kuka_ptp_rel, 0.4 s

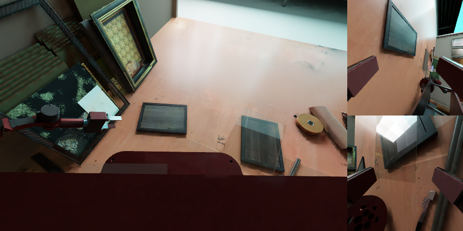R joints 114 -9 -29 99 -86 -49 35, 224 -589 106, 68 20 -70, -43 -67 -61, 92. L joints -144 -37 3 89 38 17 9, 517 326 206, 37 -74 -55, 5 -58 81, 92. Torso joints 15. Base. Camera 95 0 908, 56 -1 -83, 1 -100 1

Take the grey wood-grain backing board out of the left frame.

R: GRIP(91.6)
L: PTP_REL {A1 3.03, A2 -12.40, A3 4.26, A4 -9.43, A5 -5.03, A6 -22.01, A7 -11.34}
L: GRIP(92.0)
